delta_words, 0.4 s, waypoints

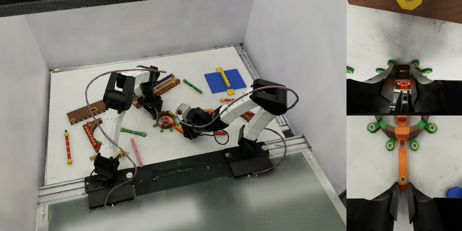R 61 1129 793, -54 70 46, 64 -1 77, 14. L -88 1129 913, 5 100 -6, 65 1 76, 26. Camera 1148, 0 78 62, 100 0 0

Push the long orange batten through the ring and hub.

R left 8 up 3 away 5 cw 1 close 2 L up 1 away 2 tipaway 0 close 1
